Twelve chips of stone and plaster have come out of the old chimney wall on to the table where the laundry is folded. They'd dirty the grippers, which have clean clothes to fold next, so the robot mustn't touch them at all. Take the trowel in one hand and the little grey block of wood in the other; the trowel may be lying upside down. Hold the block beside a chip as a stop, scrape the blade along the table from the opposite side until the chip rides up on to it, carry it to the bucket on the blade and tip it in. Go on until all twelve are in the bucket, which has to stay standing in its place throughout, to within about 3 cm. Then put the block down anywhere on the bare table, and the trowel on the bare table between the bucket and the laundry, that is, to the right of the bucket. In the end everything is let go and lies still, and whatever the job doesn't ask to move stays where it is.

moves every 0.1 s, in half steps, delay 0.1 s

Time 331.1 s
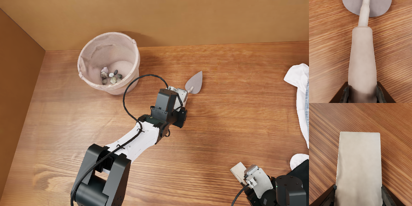C566 R541706261464577554583500555038 L489706326529581550590494457027

hold
hold
hold
hold
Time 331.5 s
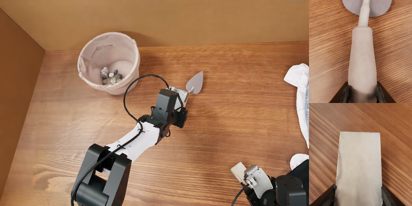C566 R541706261464577554583500555038 L490707326530581550590494456027

hold
hold
R500500500500500500538 L499500501501500501532
R500500500500500500538 L500500500500500500532
R500500500500500500530 L499502499499500501518
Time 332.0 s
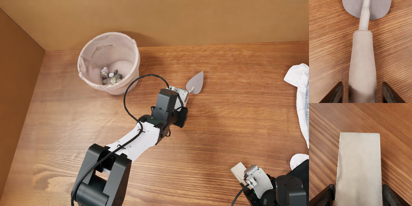C566 R541705261464576554583500555073 L490706327530580551590494456058

L497502497
R503476494 L494478492
R507452490 L491454486
R513420493508500500500 L486424477
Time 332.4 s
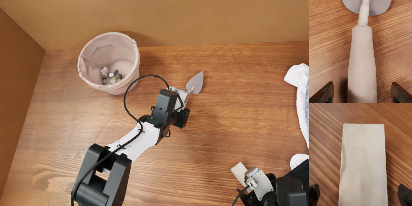C566 R541706257465580549584504555074 L489708324528584547590494456058

R518396498516498501500 L484390479508500497500
R525392486514496500500 L476378468510500496500
R528392477514494500500 L470386456508500497500
R514420491517492500500 L476426468506500497500
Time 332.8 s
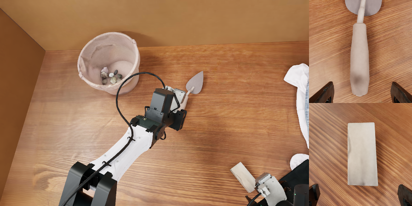C566 R547692251466580550586504551074 L486692318529583548589495455058

R501448507518488498500 L486456486506500497500
R494472509511490500500 L490484496
R496480507507494499500 L490492496
R497480509506496500500 L491490497
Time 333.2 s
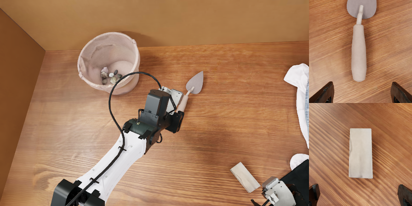C566 R547688251465577553584501554074 L485688317530581550589496455058

R500480508506498500500 L491490497
R499484507 L491490497
R500492503 L493488501
L496490501
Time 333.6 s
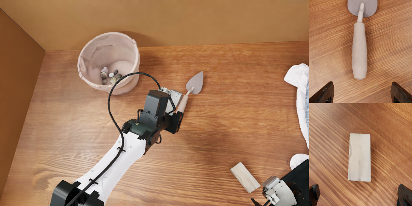C566 R547685252464575555583499555074 L484687317529581550589496455058

L500496500
hold
hold
hold
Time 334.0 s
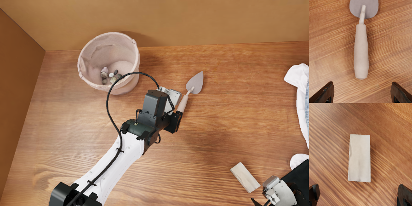C566 R547685252464575555583499555074 L484687317529581550589496455058

hold
hold
hold
hold
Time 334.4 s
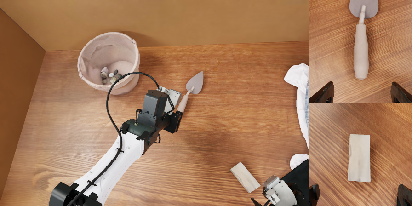C566 R547685252464575555583499555074 L484687317529581550589496455058

hold
hold
hold
hold
